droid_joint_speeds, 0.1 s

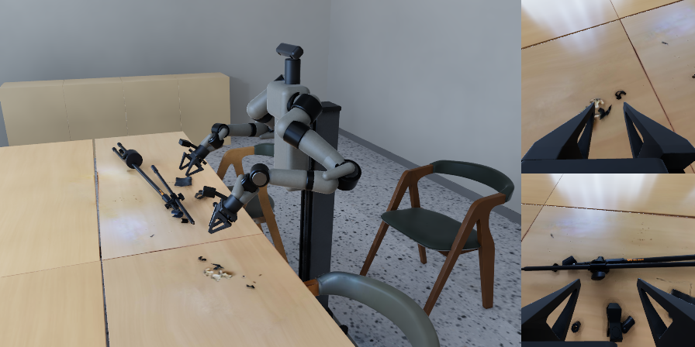R joints 43 53 34 -149 59 49 11, 412 -280 154, 73 9 -68, 13 -99 1, 89. L joints 37 57 29 -148 55 55 6, 417 270 142, 65 -14 -75, -26 -96 -5, 45. Torso joints 689. Base. Camera 700 1618 832, -30 -89 -34, -95 32 0

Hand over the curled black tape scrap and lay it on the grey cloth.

[0.00, 0.00, 0.00, 0.00, 0.00, 0.00, 0.00, 0.01, -0.54, 0.42, -0.66, 0.22, -0.22, 0.20, -0.23, 0.48, 0.000, 0.000, 0.000, 0.00]
